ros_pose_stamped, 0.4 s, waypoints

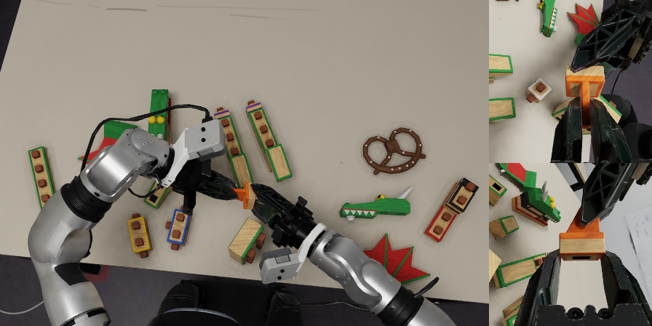R 277 -30 185, 58 81 -14, 40 -13 91, 31. L 276 5 197, -13 -80 -58, -91 -13 39, 5. Camera 99 -30 919, 30 3 -95, 9 -100 0
right_pose: {position: {x: 0.2773, y: -0.0300, z: 0.1847}, orientation: {x: 0.373, y: 0.657, z: 0.651, w: 0.068}}
right_gripper: {position: 0.0307}
left_pose: {position: {x: 0.2755, y: 0.0050, z: 0.1973}, orientation: {x: 0.724, y: -0.516, z: 0.201, w: 0.412}}
left_gripper: {position: 0.0055}

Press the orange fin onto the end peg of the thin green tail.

right_pose: {position: {x: 0.2770, y: -0.0299, z: 0.1850}, orientation: {x: 0.372, y: 0.656, z: 0.653, w: 0.069}}
right_gripper: {position: 0.0455}
left_pose: {position: {x: 0.2743, y: 0.0040, z: 0.1978}, orientation: {x: 0.721, y: -0.520, z: 0.198, w: 0.413}}
left_gripper: {position: 0.0000}
